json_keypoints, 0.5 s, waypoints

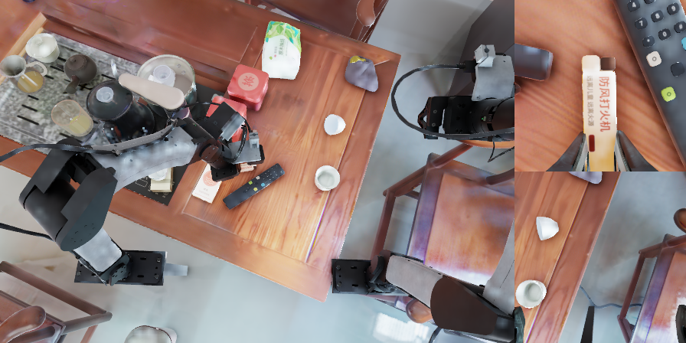R 273 -353 316, 47 -1 -88, 2 -100 2, 98. L 260 46 30, 5 -33 -94, -97 -23 3, 19. Camera -6 -11 819, 31 0 -95, 4 -100 1
{"right": {"points": [216.6, -352.1, 422.2, 271.4, -293.6, 315.0, 274.2, -411.8, 317.2]}, "left": {"points": [253.6, 85.6, 142.6, 241.1, 41.1, 30.2, 279.1, 50.2, 29.2]}}

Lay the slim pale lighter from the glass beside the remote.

{"right": {"points": [216.6, -352.1, 422.2, 271.4, -293.6, 315.1, 274.3, -411.7, 317.3]}, "left": {"points": [257.5, 80.0, 130.2, 251.4, 30.6, 19.7, 284.6, 38.6, 19.6]}}
